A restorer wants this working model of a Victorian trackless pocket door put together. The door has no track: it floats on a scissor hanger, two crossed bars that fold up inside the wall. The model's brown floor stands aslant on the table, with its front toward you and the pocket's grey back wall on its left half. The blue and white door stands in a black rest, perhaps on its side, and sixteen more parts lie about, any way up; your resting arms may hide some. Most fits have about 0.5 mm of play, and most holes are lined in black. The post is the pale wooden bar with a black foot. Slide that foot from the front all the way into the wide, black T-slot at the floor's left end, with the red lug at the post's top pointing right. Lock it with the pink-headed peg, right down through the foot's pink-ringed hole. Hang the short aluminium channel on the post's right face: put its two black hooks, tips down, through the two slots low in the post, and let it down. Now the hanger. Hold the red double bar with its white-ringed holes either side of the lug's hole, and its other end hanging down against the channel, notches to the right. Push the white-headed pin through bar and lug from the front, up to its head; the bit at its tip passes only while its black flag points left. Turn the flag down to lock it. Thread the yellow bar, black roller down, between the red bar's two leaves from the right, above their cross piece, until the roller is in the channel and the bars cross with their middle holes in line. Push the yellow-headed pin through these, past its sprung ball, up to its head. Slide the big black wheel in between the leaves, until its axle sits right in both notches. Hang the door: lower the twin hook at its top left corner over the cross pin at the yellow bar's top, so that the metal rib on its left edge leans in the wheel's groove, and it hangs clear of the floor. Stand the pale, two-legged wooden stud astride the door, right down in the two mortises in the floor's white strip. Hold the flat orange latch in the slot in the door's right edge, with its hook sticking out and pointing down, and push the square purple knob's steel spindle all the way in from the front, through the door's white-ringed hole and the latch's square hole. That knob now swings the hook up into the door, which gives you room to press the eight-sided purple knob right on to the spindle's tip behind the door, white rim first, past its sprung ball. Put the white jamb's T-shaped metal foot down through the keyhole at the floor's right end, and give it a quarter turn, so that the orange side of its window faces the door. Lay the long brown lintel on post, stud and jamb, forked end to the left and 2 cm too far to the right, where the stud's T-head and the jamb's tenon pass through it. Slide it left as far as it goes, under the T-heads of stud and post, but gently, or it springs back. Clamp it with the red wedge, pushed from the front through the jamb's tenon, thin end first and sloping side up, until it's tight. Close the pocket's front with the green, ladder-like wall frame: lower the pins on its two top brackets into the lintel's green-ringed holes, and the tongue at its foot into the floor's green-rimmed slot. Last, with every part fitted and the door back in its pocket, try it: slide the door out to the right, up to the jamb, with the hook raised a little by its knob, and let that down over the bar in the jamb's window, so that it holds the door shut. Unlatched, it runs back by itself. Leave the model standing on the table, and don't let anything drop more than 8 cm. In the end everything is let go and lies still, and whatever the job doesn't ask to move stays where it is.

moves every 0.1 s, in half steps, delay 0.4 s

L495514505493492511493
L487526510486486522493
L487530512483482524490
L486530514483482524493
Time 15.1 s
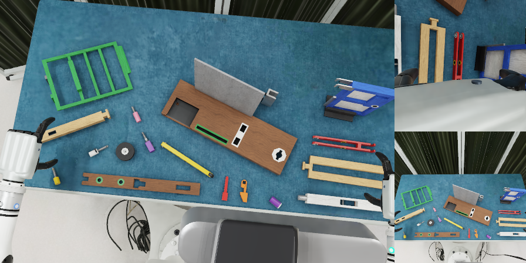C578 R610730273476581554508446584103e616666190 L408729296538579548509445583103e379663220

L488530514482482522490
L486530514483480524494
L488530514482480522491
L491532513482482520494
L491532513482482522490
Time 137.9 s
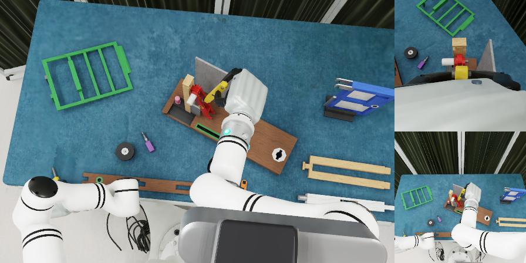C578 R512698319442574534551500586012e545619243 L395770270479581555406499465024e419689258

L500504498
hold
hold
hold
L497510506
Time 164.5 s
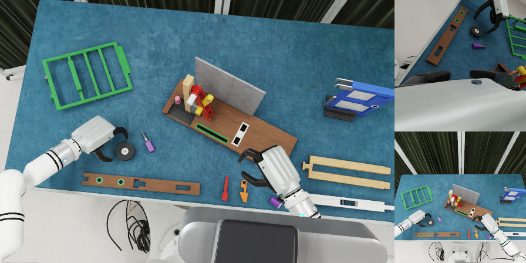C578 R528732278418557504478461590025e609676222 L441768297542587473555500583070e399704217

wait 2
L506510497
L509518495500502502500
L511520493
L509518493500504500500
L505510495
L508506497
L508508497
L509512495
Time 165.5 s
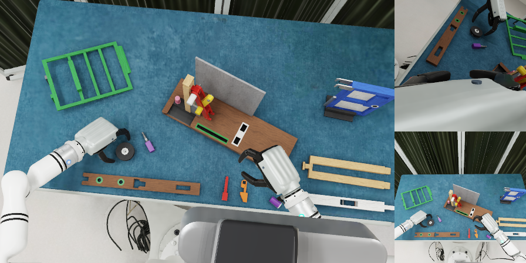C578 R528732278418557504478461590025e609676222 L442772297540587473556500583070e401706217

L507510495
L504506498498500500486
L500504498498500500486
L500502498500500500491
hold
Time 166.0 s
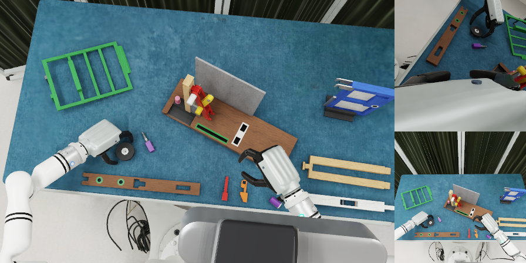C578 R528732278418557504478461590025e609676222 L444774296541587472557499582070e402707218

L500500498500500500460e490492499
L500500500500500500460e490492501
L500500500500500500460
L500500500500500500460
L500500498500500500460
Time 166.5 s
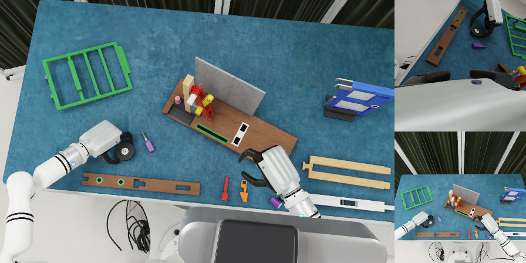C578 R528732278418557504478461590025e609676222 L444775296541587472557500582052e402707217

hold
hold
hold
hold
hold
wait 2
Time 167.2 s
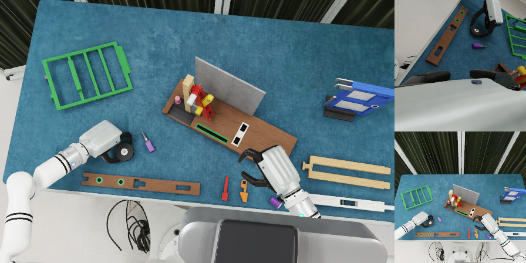C578 R528732278418557504478461590025e609676222 L444775296541587472556500583052e401706217

L500500500500500500532
L500500500500500500532
L500500500500500500526
L500500500500500500506
hold
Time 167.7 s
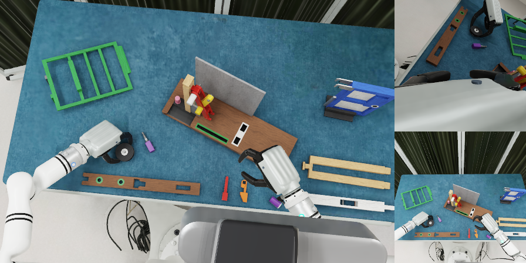C578 R528732278418557504478461590025e609676222 L444775296541587472556500583052e401706217

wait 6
L493482505
L483464512
L478456515
L480456514
L489472511
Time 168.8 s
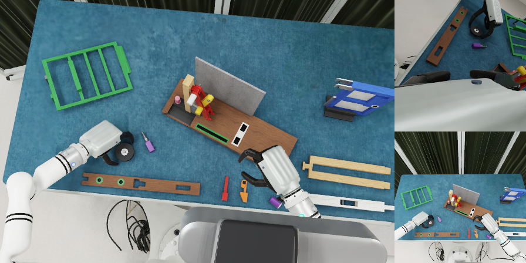C578 R528732278418557504478461590025e609676222 L444774296541587472556500583070e400705218

L497490506
hold
hold
hold
L507512495
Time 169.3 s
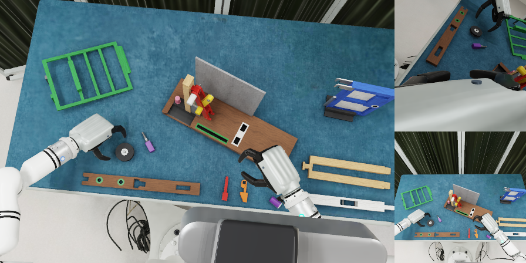C578 R528732278418557504478461590025e609676222 L440766298540587472556500583070e397702218

L511524491
L513526488
L509524489
L503514494
L504512496
L504514496
L505516493
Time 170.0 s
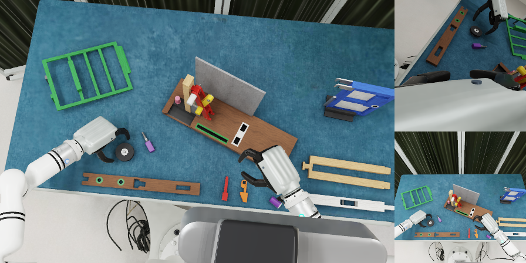C578 R528732278418557504478461590025e609676222 L442770297541587473557499582070e399704218

L505516493
L505516495
L504512496
L502504498500500500486
L502502500500500500486
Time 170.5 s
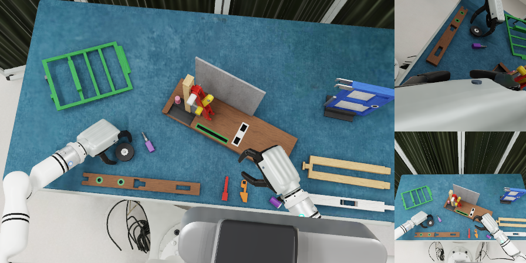C578 R528732278418557504478461590025e609676222 L443773296541587473557499582070e400705217

L500502500500500500491
hold
L502500500500500500460
L502500500500500500460
L502500500500500500460
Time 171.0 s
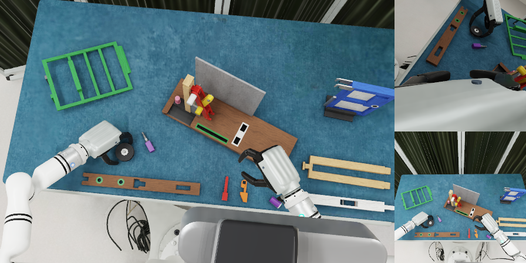C578 R528732278418557504478461590025e609676222 L443775295541587472556500583062e401706217

L500502500498500500460
L500502498498500500460
hold
hold
hold
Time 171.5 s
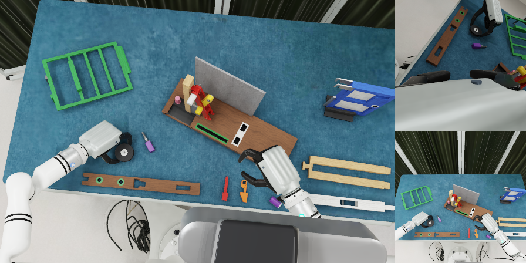C578 R528732278418557504478461590025e609676222 L444775295541587472556500583052e401706217

hold
L500486500
L500470500
L498464502
L496466500
L496480500
L496496498
hold
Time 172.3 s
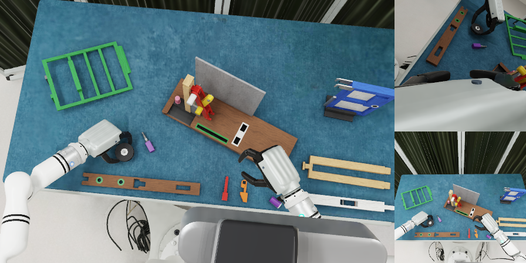C578 R528732278418557504478461590025e609676222 L444770295541587472556500583052e399705216

hold
hold
hold
R476510503 L524490495488494501490
R450520504 L547480488474486503490
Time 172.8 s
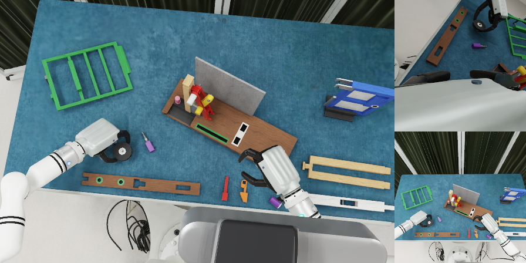C578 R528732278418557504478461590025e608678222 L444767295541587472556500583052e396701216

R434524504 L555476486471486507490
R434522506 L547480488471486509490
R462512504 L547480490473490511490
R486504502 L549480490475490511490e488446568
L551478488475492511490e507470560
L551480486473492509490
L551478486471490507490
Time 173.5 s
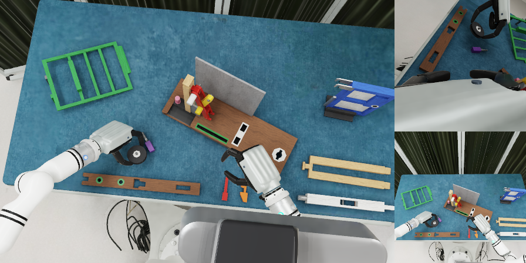C578 R515737279418557504478461590025e604686225 L458761291548575454542527587052e390691223

L553476488471488507490
L559474487470488505490
L559474487470488505490
L559474487468486504490
L559472485468486504490
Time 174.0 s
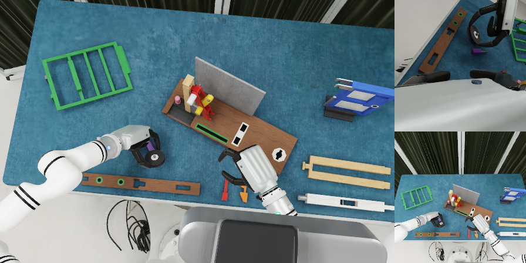C578 R515737279418557504478461590025e603687225 L471756287551563441529552580052e393684239

L560472483468486504490
L562472483468486504490
L556474483470486502490
L549478486474488501490
L539482489478490503490
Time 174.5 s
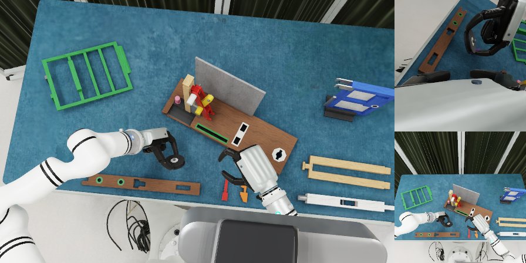C578 R515737280418557504478461590025e603687225 L486749284558547433516574566052e404681253

L525488493488496501490
L521490493492498499490
L519490494490494499490
L521488493488494501490
L518490496490496501490
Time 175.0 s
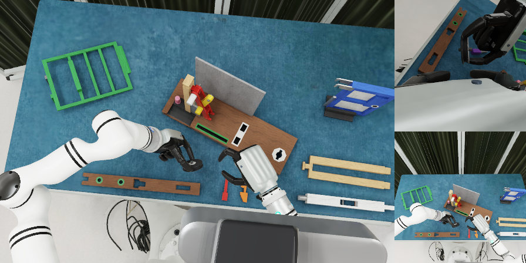C578 R515737280418557504478461590025e603687225 L496745281564534431509586551052e415678262

L518492496492496499490
L517492494492496499490
L517492494492496501490
L514492496494498501490
L508494497
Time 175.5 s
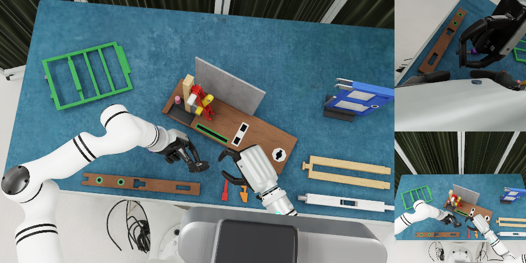C578 R515737280418557504478461590025e603687225 L500743280567529431506590544052e419677264

L504496500
L504496500
L504496500
hold
hold
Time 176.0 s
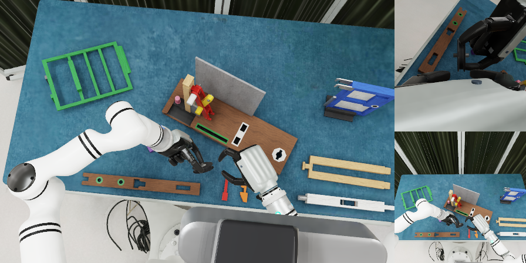C578 R515737280418557504478461590025e603687225 L502742279568527432505591540052e421677265

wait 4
R490506501
R482512500
R480512500
R488508499500498498500
R490508499
R488508499
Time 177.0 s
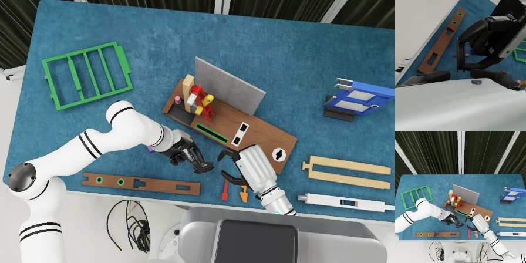C578 R514738280418557505478461590025e602688225 L502742279568527431505591540052e422677265

R486510500
R490506501
R494506501500500500489
R494504501500500500489
R496504498500500500493
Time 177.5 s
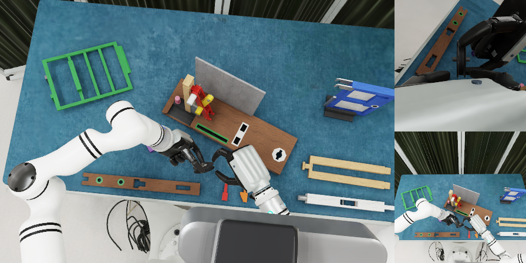C578 R511740280418558504477461589025e600690226 L502742279568526431505591540052e422677265

hold
R500502500502500500487
R500502498500500500488
R500502498500500500495
R500502498500500498495
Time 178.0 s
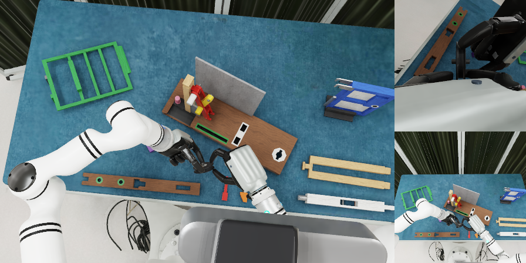C578 R509741280418557504477462590017e599692226 L502742279568526431505591540052e422677265

R500502498500500498495
hold
hold
hold
hold
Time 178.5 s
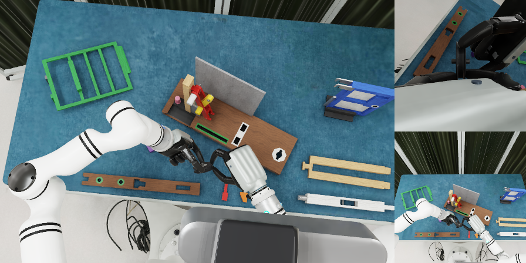C578 R509741280419558505477461589011e599692226 L502742279568526431505591540052e422677265

L500500500500500500514
L500500500500500500507
L500500500500500500507
hold
hold
hold
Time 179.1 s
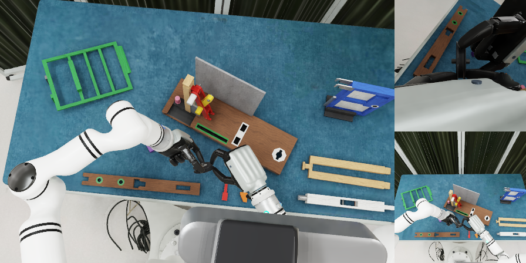C578 R509741280419558505477461589011e599692226 L502742279568526431505591540052e422677265

hold
L500500500500500500510
L500500500500500500510
L498500502500500500520
L498500502500500500518
R500496504 L491498509500500500511
R502496504 L486494516
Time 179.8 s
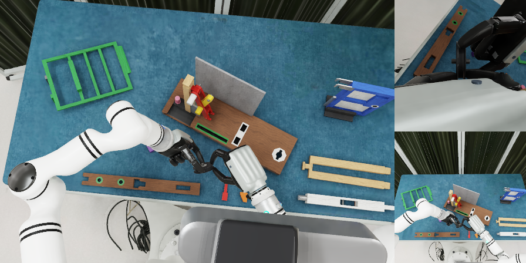C578 R509741280419558504477461589011e599692226 L502742279568526431505591540055e422677265

R500496502 L484494518
R500496502 L489496509
R500496502 L491496507
L489496509
L487496512
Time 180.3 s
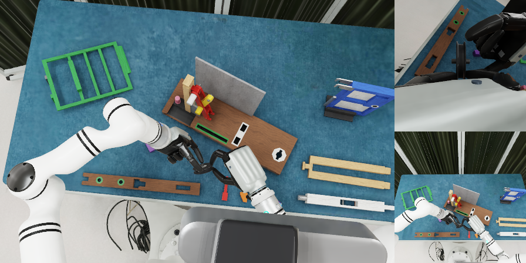C578 R509742280419558504477462589011e599692226 L501741282568526431505591540070e421676265

L487496510
L487496510
L493498507
L496500502
hold
